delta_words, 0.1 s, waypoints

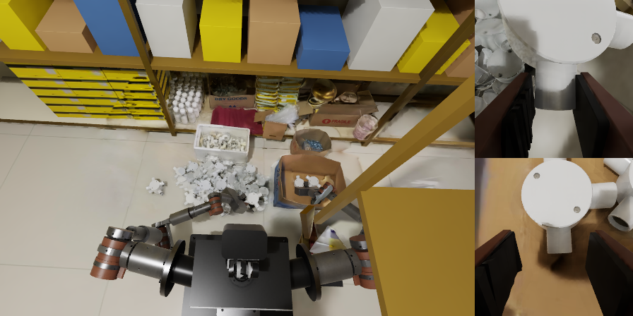R 457 1530 589, -6 87 50, 100 6 1, 41. L 65 1371 441, 57 81 15, 51 -21 -83, 23. Camera 1607, 2 88 47, 100 -2 0

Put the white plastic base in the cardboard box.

R left 40 up 60 tipnear 6 cw 11 tipleft 9 open 1 L right 2 near 1 tipnear 1 close 23
